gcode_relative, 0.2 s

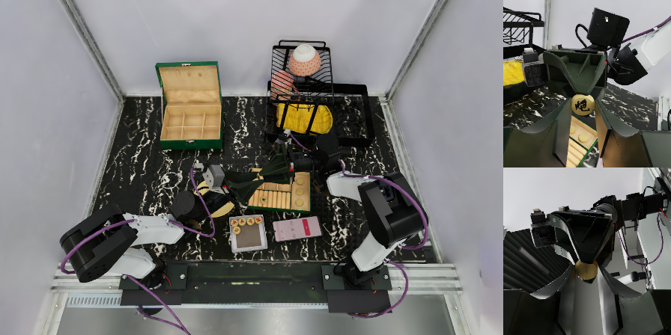R 233 -28 233, -12 99 1, -24 -2 -97, 25. L 221 -9 238, 49 -81 32, -87 -45 21, 25. Camera -163 -6 950, 51 1 -86, 0 -100 -1

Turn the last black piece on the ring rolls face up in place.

T1 G91 G1 X0.0 Y0.0 Z0.0 A0.0 B0.0 C0.0 S45.4
T2 G91 G1 X0.0 Y0.0 Z0.0 A0.0 B0.0 C0.0 S16.1
